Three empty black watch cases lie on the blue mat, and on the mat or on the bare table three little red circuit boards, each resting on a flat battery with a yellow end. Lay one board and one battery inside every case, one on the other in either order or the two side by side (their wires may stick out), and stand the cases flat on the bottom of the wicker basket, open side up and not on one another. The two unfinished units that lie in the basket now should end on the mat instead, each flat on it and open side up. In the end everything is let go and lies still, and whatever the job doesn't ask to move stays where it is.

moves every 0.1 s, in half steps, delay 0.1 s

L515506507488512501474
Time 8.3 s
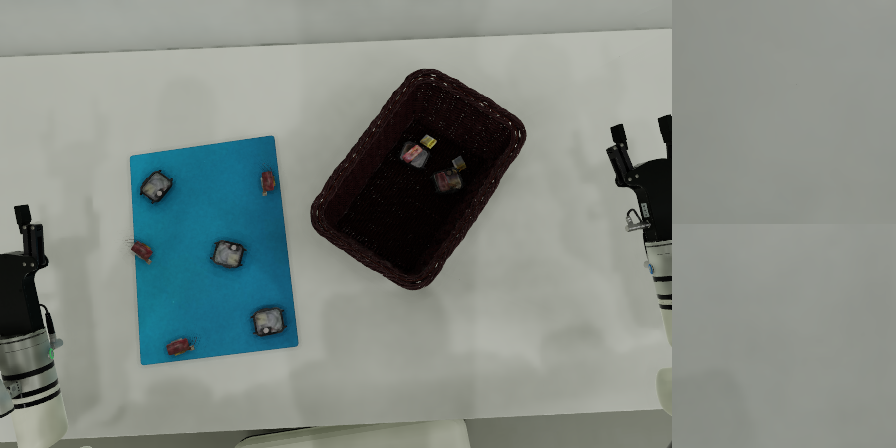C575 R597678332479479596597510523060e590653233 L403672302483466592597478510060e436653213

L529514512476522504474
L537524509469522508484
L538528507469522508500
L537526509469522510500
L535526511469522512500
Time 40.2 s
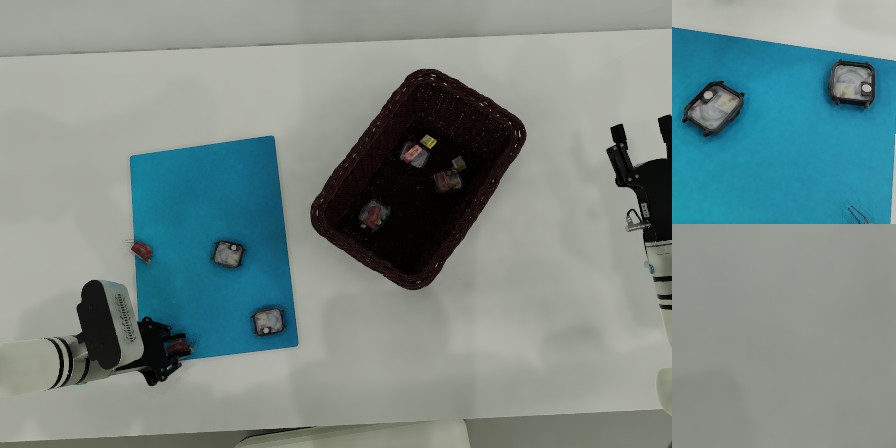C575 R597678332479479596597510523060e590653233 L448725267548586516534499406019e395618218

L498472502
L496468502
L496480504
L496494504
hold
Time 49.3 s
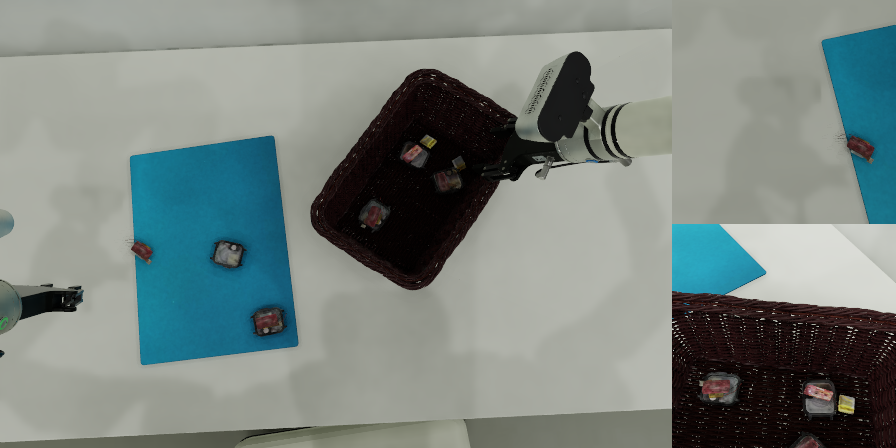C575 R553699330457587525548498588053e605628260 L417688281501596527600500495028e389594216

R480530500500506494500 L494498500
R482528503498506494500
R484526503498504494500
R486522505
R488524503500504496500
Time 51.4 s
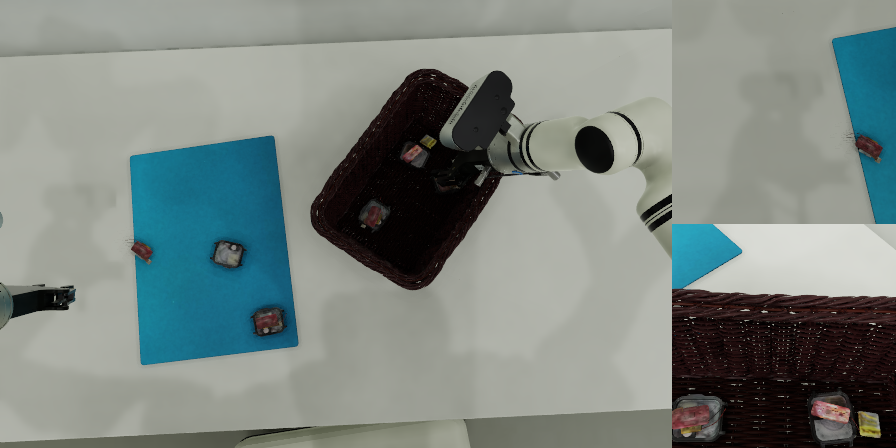C575 R540714335465589530556494583053e592634264 L416688281501597526600500496028e389594216

R446510526507500513500
R456518521505502510500
R456526521507500511500
R467528513503500508500
R479524508502502506500
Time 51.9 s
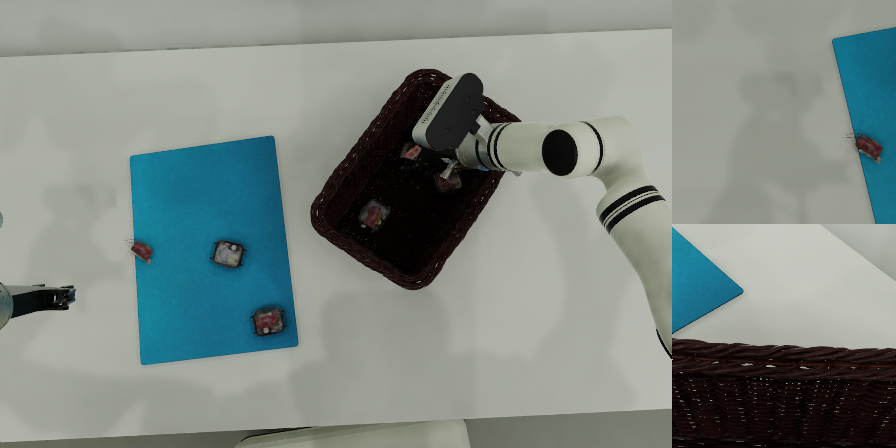C575 R529720341456583535555494583053e584637265 L416688281501597526600500496028e389594216

R490518505
R494516500
R496508502500500502475
R498500502500500502475
R498498502500502502485
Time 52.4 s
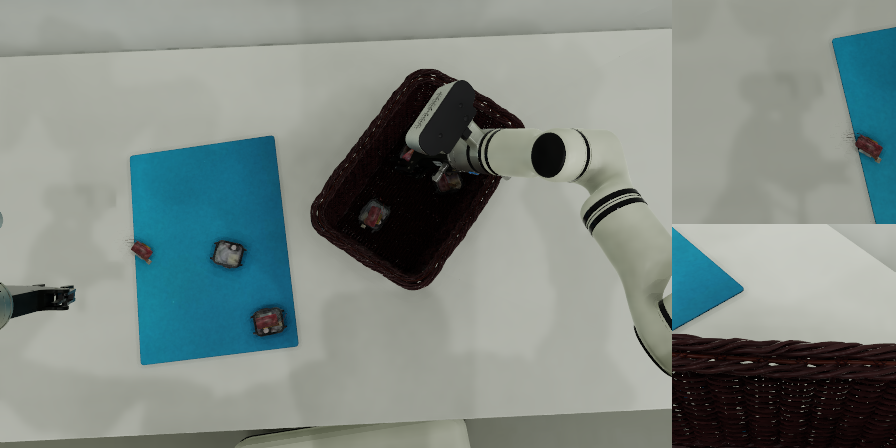C575 R528723342455582536556494583037e581637265 L416688281501597526600500496028e389594216

R498498500500502500491
R494482496500500500491
R493468489500498500491
R484454479
R475448466
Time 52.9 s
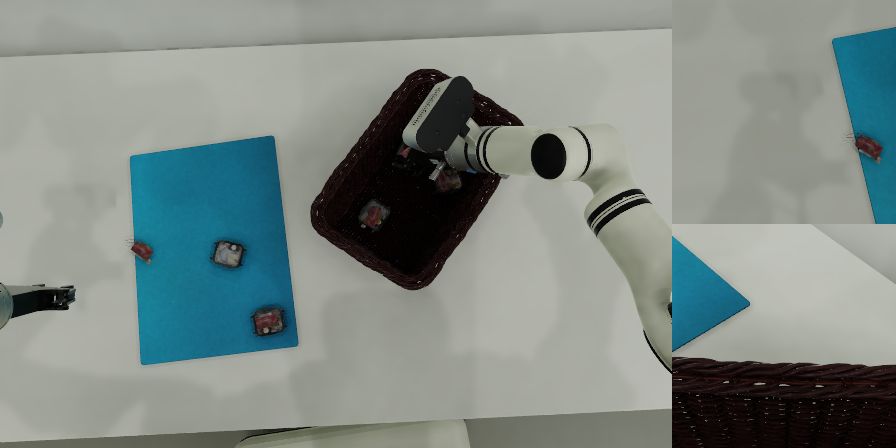C575 R525717339455582536557495582037e584638264 L416688281501597526600500496028e389594216

R482468476
R500492494
R508504499
hold
hold
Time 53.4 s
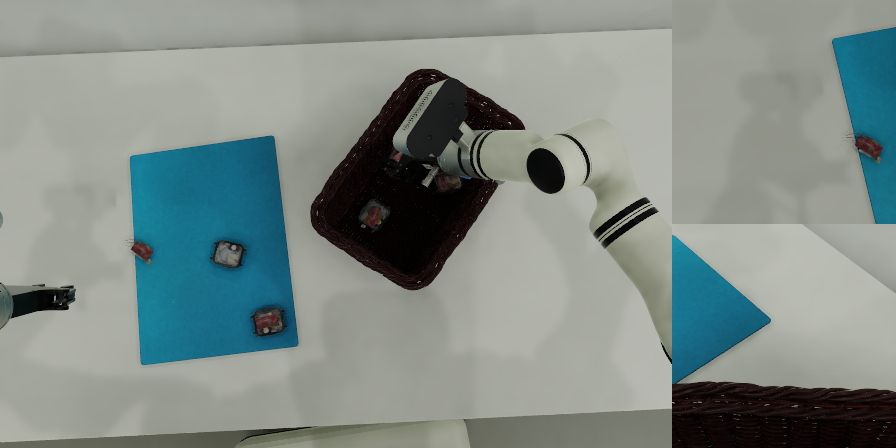C575 R523713336455582535556495583037e587638262 L416688281501597526600500496028e389594216

hold
hold
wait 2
R497480492500498500490
R491462481500494500490
R471444460500488500490
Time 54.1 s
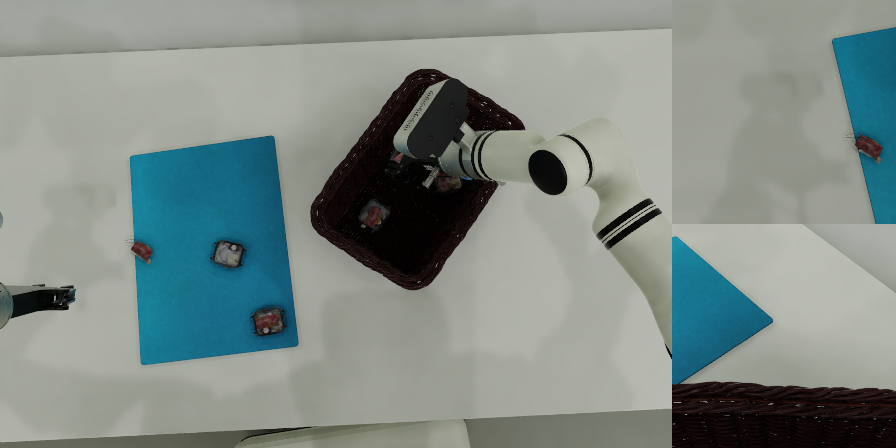C575 R522709335454582535554495584037e588638262 L416688281501597526600500496028e389594216

R453438440498484500490
R447448441500482502490
R454460452500484500490
R457466456500486500490
R470476473500490500490
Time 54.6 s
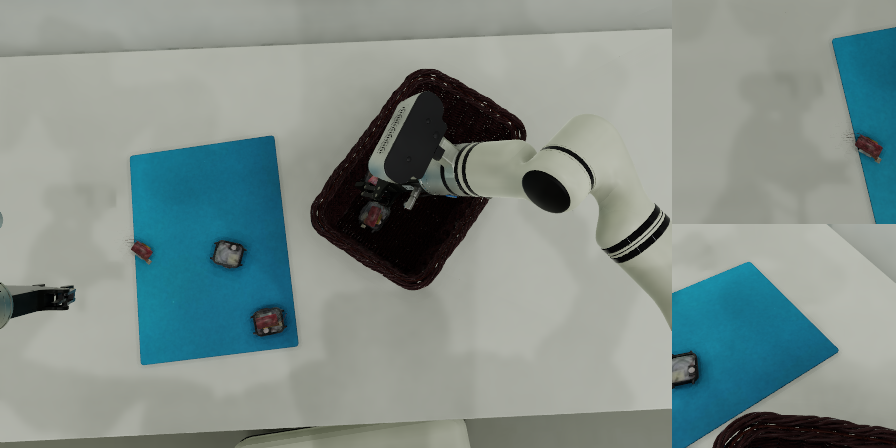C575 R511697321450582527543496590037e590637263 L416688281501597526600500496028e389594216

R468484469500490500490
R455482456498486500490
R444478447498482502490
R465484467500488502490
R463494465500488502490
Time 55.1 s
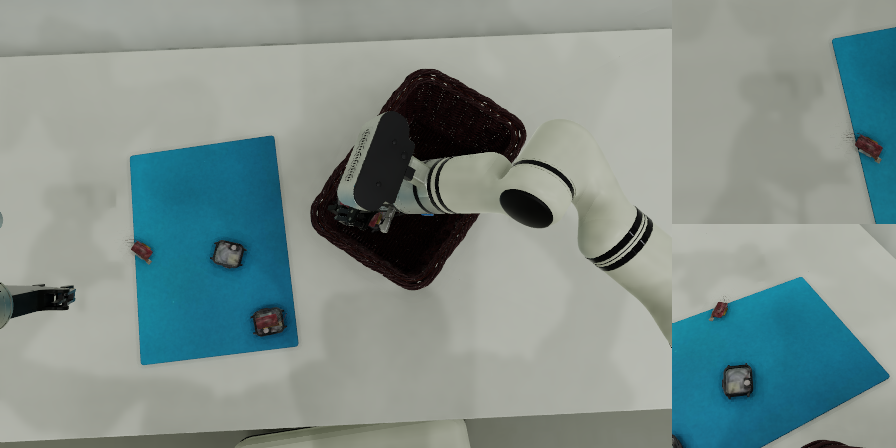C575 R502693312447582521533497594037e586636264 L416688281501597526600500496028e389594216

R454498454498486500490
R444498443498484502490
R465498467500490502490
R465508467500490500490
R455516460500486500490
